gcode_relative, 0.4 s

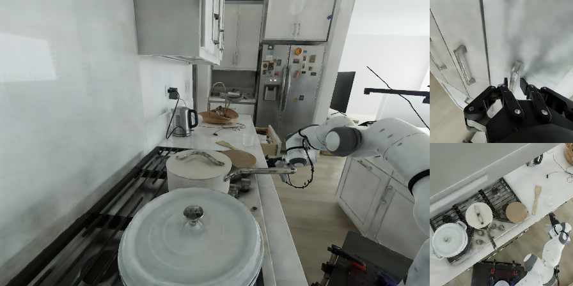R 732 -450 -153, 87 20 -45, 38 29 88, 31. Camera 196 586 426, 63 -69 -35, -73 -68 3

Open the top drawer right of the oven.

G91 G1 X-24.4 Y-17.8 Z-0.2 A-0.4 B-0.1 C-0.3 S0.6
